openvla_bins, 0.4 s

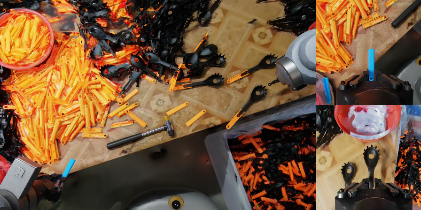R 363 -80 683, 30 1 95, 47 87 -16, 12. L -264 201 654, 5 7 100, 90 43 -8, 12. Camera 736, 0 -17 -99

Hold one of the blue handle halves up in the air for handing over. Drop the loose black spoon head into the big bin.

169 205 118 128 129 128 0 171 103 105 132 141 153 0
